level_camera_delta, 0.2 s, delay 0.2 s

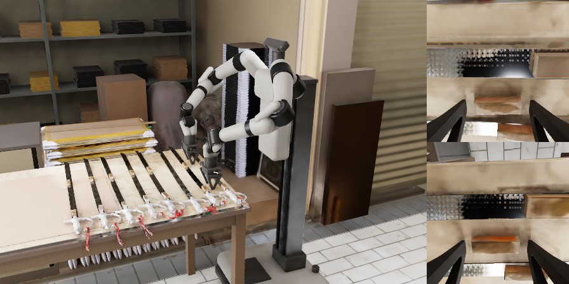R -112 803 1940, 0 100 -1, 34 -1 -94, 62. L -12 803 1661, -1 100 0, 35 0 -94, 62. Camera 819, 0 34 94, 100 0 0

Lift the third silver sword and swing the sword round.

R499467495500504499501 L502461507500500501501
